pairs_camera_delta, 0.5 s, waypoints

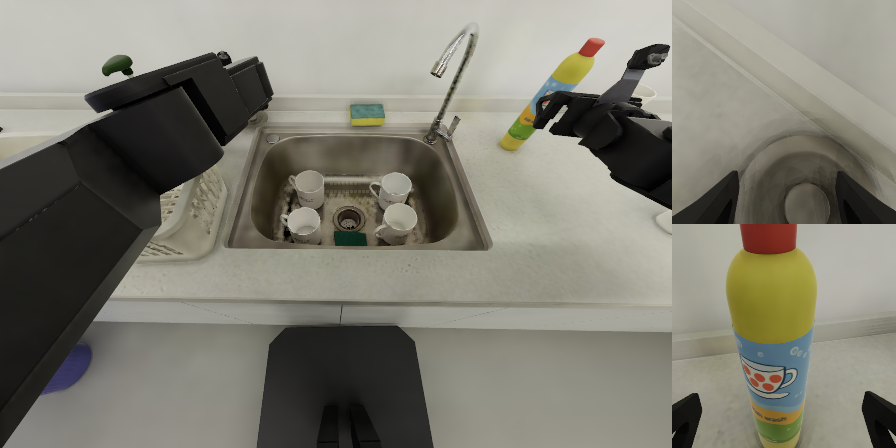R 486 -252 450, 18 -70 69, 98 16 -9, 94. L -274 -339 638, -42 -8 90, 79 -53 32, 58. Base. Camera 413, 0 -51 -86

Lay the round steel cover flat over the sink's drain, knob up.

R: position x=+0 y=+0 z=+0 grip=+1 | L: position x=-1 y=+4 z=+6 rotation rx=+0.0 ry=+0.0 rz=-0.1 grip=-23 | base forward=+0 left=+0 turn_left=+0.0
